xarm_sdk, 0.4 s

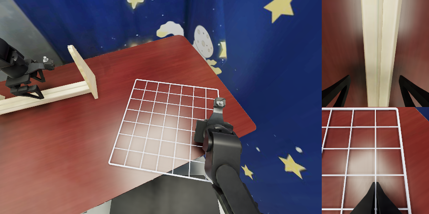R 419 -139 13, 64 -11 -76, -17 -99 0, 2. L 552 467 53, 3 -3 -100, -95 -30 -2, 79. Base. Camera 219 24 476, 51 -1 -86, -1 -100 0
right.set_servo_cartesian([419.0, -138.7, 13.5, -179.9, -40.7, -9.6])
right.set_gripper_position(17)
left.set_servo_cartesian([552.4, 467.2, 53.3, -178.7, -2.5, -72.3])
left.set_gripper_position(672)
base.move(0.0, 0.0, 0.0)

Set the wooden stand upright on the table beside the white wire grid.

right.set_servo_cartesian([419.1, -138.6, 13.5, -179.9, -40.7, -9.6])
right.set_gripper_position(0)
left.set_servo_cartesian([551.2, 464.9, 21.9, -179.4, -2.8, -72.4])
left.set_gripper_position(680)
